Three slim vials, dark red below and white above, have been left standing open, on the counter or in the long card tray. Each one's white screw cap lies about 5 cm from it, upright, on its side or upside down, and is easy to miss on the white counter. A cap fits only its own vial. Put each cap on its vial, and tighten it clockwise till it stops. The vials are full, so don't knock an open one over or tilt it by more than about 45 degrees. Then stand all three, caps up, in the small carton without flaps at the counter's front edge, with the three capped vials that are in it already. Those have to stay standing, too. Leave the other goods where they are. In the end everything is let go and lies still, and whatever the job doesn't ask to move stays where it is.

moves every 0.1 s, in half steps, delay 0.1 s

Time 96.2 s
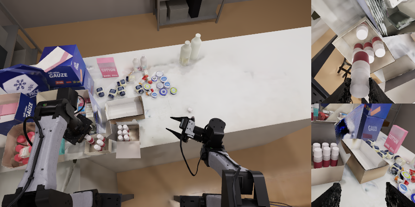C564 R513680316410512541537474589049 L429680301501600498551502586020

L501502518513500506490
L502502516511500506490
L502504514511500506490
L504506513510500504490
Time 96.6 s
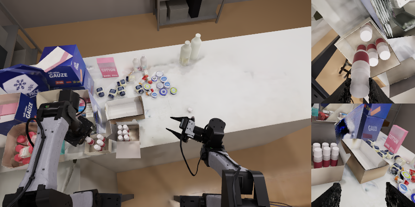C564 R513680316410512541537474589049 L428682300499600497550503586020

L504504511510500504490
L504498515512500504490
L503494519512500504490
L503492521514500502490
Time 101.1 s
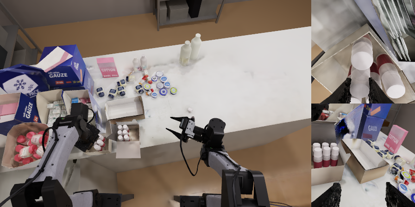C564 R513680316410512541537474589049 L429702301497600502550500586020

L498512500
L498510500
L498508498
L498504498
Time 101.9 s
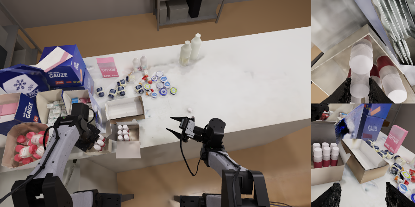C564 R513680317410512542538474589049 L429703301497600501550501586022

R578498522500524500500 L500468484494500499500
R597496525500532500500 L505434470490502498500
R614490524502536500500 L509414471486504498500
R619486516504538501500 L512404478484506496500
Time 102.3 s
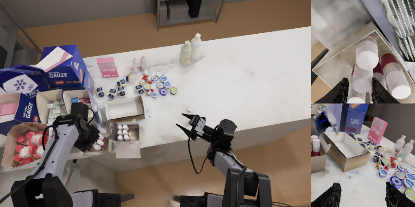C564 R527681322418513556552474581049 L429700299498600498550503587027

R616482508504536499500 L519394493491510493510
R609478503507532497500 L528388504493514491510
R594478496507528497500 L545388533502526488524
R582484492504524499500 L564394556506538487519
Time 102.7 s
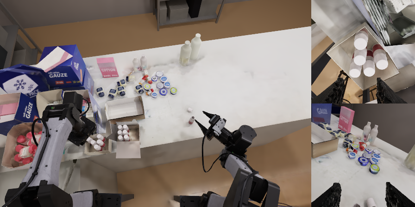C564 R549680324434512575570473566049 L429684304497600500552502585041

R562486491502518500500 L594414585517558482510
R548486489502514500500 L619432607526572478500
R528496492500506502500 L646456616536586475500
R517506495497502504500 L663470624544596475500
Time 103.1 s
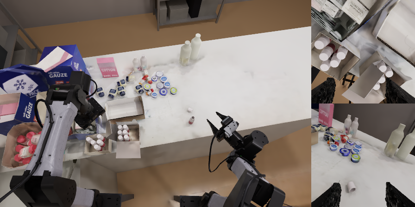C564 R561680324445512583578472556049 L440672320502599511574491567055

R505504497 L675494610549602473500
R499504496 L680508603551606471500
R494500497 L687510586555608472500
R494498497 L693512572557610472500
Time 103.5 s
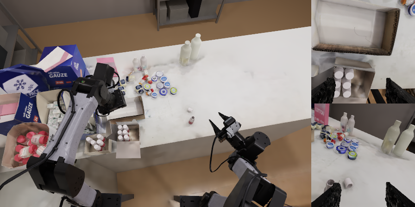C564 R563680324447513584580473554049 L463675334519596522594476522055

R494498497 L698510557561612473500
R494496497 L701504547565612472500
R494496497 L702500531569610470500
R496498497 L704500517572610469500
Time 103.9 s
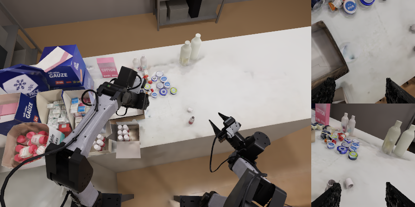C564 R563680324446512583579474555049 L489681340540587528589470466055

L698500500570606468500
L692500487570602468500
L674500474563592469500
L657498466558584468500
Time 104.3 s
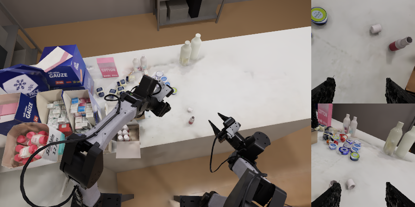C564 R562680323445512583579474556049 L515688339560576525559479422055

L631500464549570473500
L611506461542560478500
L585510463531548483500
L568514464522538487500
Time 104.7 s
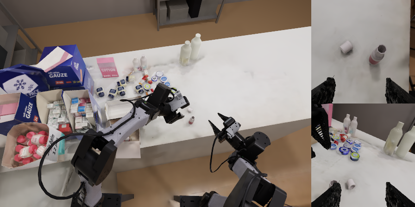C564 R562680323445512583579474556049 L529693335569569519534492406055

L546510475512528490500
L534504479505520491500
L529496484504516490500
L529488484504514488500
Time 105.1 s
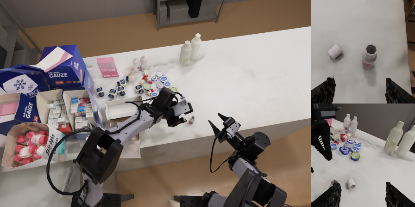C564 R562681323445512583579474556049 L534698332570569516524498403055

L528486486502512488500
L528486486502512488500
L528486486502512488500
L528486486502512488500
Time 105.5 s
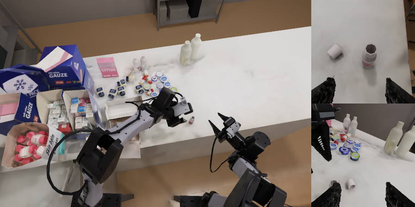C564 R562680323445512583579474556049 L534698332571569516523499403055

L526488486502510490500
L520490489501508492500
L511492496501506494500
L504496501
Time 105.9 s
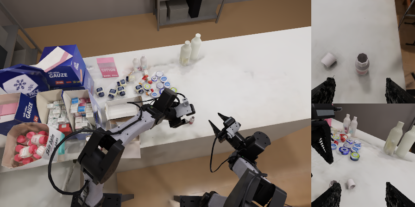C564 R562680323445512583579474556049 L537697330574566513519498402055

hold
L497500504
L497498504
L497498504
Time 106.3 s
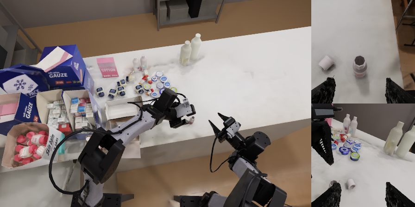C564 R562680323445512583579474556049 L538697329575565512517498401055

L497498504
L498498502
hold
L519502511502496500500
L537508524504492499500
L545514525504492499500
L548514520504494499500
L539516512502494500500
L531518511502494500500
